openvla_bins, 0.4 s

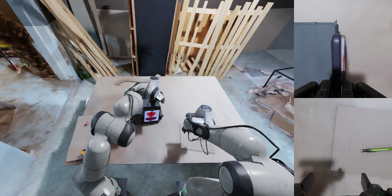R 365 300 990, -1 67 74, 100 3 -1, 88. L 50 108 1097, -2 74 68, 13 67 -73, 14. Camera 1109, 2 -67 -74

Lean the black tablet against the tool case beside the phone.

128 128 128 128 128 128 255 128 129 129 128 128 128 1
